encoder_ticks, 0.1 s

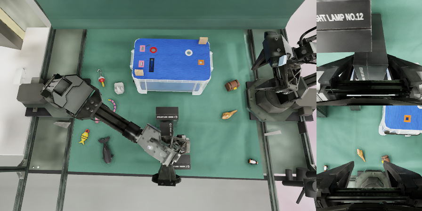R joints 15 -45 25 -5 85 11, -28 -270 308, -1 42 -91, 100 3 0, 61. L joints -31 41 -33 17 93 60, -202 6 114, 34 0 -94, 0 100 0, 54. Camera -302 24 873, 30 2 -95, 2 -100 -1
2214,1533,2333,1991,3016,2177,61,1694,2510,1668,2241,3106,2726,54

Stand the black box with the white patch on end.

2095,1593,2323,2046,2974,2052,32,1695,2512,1666,2240,3109,2728,74
